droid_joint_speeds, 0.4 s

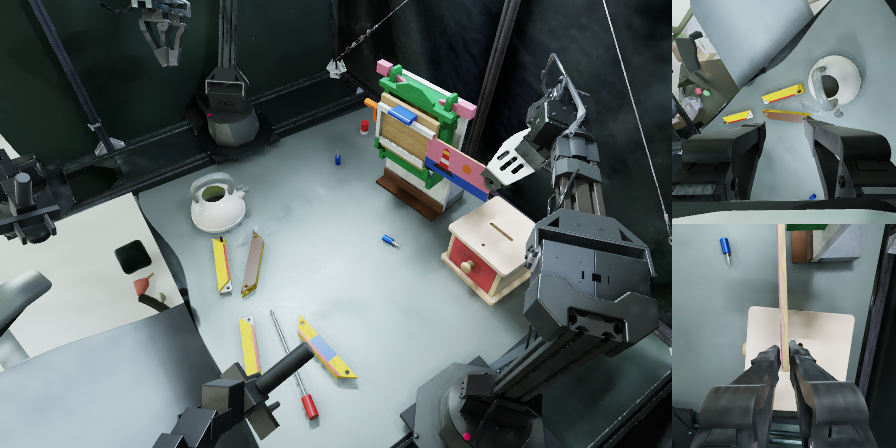R joints -50 -10 12 13 75 121, 239 -197 232, 1 29 -96, 99 12 5, 4. L joints -40 -38 10 -2 89 90, -151 293 366, -34 -35 -88, 58 66 -48, 30. Camera -311 -529 794, 35 55 -76, 84 -55 -1

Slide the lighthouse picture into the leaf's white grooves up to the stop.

[0.05, 0.03, -0.03, -0.01, -0.01, 0.05, 1.00, 0.00, 0.00, 0.00, 0.00, 0.00, 0.00, 0.51]
